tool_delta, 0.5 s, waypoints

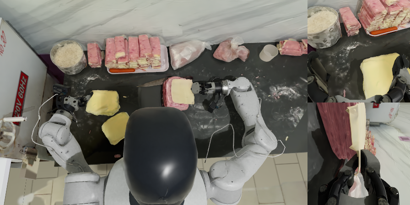R 201 1007 433, -100 8 -4, -8 -100 0, 3. L -359 926 402, 23 27 94, 97 -1 -23, 120. Camera 1082, 0 94 34, 100 0 0

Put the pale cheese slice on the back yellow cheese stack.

R499521500501500500498
